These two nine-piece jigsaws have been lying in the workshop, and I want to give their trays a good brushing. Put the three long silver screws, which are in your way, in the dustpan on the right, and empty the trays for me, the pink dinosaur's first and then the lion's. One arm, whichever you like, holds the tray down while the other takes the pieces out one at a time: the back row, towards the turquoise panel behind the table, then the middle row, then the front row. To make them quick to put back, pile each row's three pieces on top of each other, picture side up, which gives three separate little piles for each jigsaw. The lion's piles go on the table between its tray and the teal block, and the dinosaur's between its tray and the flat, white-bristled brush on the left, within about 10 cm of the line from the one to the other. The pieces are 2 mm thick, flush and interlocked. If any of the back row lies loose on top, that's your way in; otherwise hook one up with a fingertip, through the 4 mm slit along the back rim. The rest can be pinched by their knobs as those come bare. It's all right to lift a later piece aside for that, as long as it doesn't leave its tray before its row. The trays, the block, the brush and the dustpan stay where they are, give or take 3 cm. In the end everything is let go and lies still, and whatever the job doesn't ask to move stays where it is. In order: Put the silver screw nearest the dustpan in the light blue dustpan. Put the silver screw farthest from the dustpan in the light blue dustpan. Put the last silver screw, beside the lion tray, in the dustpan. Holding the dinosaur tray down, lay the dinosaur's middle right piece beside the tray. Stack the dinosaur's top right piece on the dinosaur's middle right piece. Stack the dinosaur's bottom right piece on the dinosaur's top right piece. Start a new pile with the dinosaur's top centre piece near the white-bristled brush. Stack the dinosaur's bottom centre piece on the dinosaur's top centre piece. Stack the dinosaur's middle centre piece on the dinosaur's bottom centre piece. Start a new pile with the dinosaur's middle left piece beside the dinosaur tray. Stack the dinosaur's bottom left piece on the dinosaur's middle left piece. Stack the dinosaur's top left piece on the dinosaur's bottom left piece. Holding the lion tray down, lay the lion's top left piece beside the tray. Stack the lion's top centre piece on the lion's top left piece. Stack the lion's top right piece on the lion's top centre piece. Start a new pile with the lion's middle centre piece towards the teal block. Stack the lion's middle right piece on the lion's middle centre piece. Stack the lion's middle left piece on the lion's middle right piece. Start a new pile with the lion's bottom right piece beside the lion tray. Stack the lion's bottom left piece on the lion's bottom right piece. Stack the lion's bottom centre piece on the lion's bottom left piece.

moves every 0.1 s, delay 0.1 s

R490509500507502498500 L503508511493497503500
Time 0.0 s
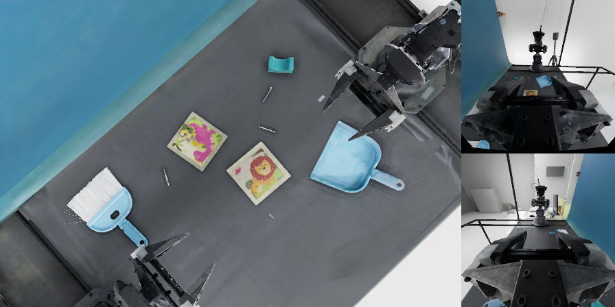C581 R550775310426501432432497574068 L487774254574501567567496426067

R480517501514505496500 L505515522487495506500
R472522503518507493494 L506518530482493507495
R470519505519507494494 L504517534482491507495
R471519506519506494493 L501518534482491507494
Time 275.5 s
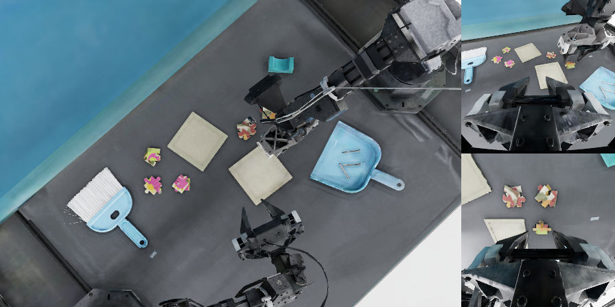C581 R533842319498600498579503562057 L510827277464549580591498542046

R516466511 L498481495502501498500
R516473512 L501487499
R516480511 L502489500
R510489508 L502488501
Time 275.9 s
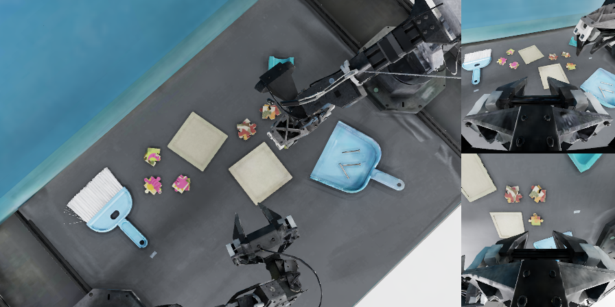C581 R538831321497600497579504561057 L508825276464549580591497542047

R509492507 L503489500
R509493507 L503490501
R509493507 L503494500
R507495506 L502496501
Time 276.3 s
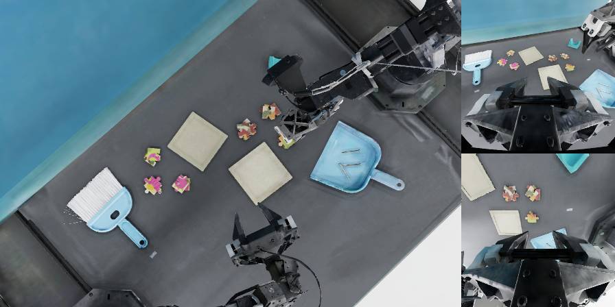C581 R541827323497600497579504561057 L508822275465548580591496542047

R506496506 L502498500
R506497505
R505497505
R505497504
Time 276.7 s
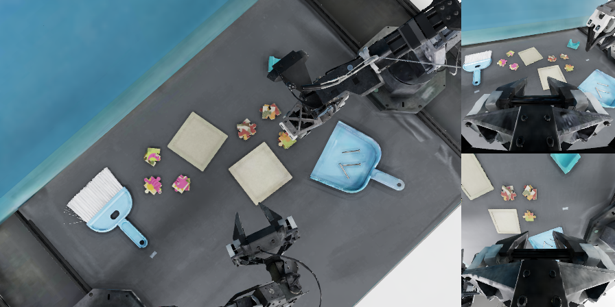C581 R543824325497600497579505561057 L509822275465548581591496542047

R503498504
R502500503
R500502502
R501503502
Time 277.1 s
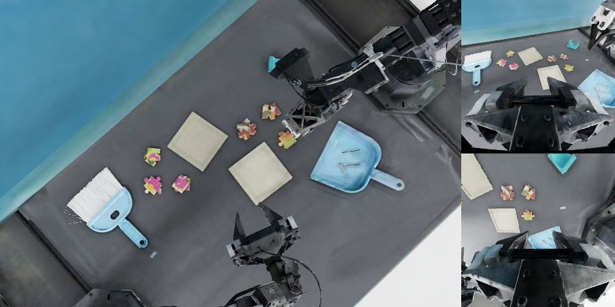C581 R544823325497600497579505561057 L509822275465548581591496541047

R500503501
R500503501
R500503501
R500502500
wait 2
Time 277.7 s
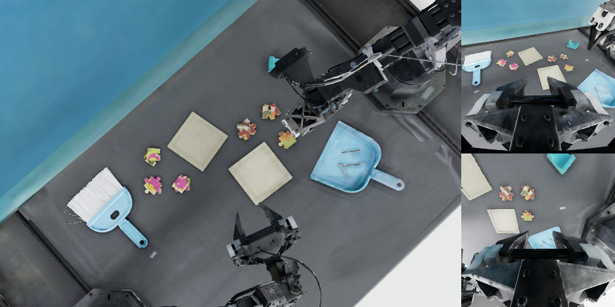C581 R544824326497600497579504561057 L509822275465548581591496541047

hold
hold
hold
hold
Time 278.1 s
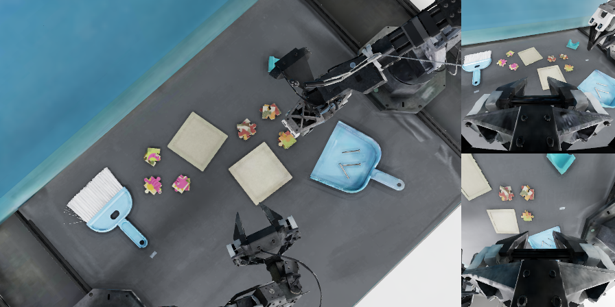C581 R544824326498600498579503561057 L509822275465548581591496541047

hold
hold
hold
hold
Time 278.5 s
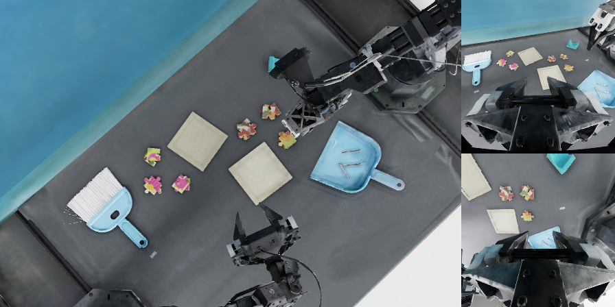C581 R544824326498600498579503561057 L509822275465548581591496541047

hold
hold
hold
hold
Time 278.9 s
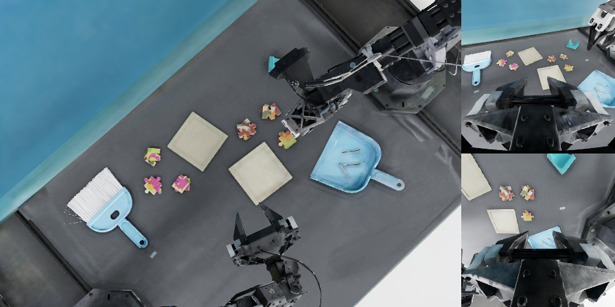C581 R544824326497600497579504561057 L509822275466548581591496541047

done
